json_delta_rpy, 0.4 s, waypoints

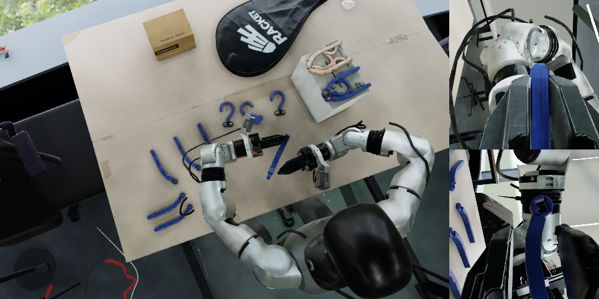R 201 15 137, -7 100 5, 8 -4 100, 25. L 279 -20 148, -15 -98 14, -14 16 98, 10. Camera 172 190 942, 17 -7 -98, -36 -93 0

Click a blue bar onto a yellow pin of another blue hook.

{"right": {"position": {"x": 13.6, "y": 13.1, "z": -0.5}, "rotation": {"roll": -0.1, "pitch": -0.1, "yaw": 0.3}}, "left": {"position": {"x": 0.0, "y": 0.2, "z": -0.3}, "rotation": {"roll": 0.0, "pitch": 0.1, "yaw": 0.1}, "grip": 0.00}}
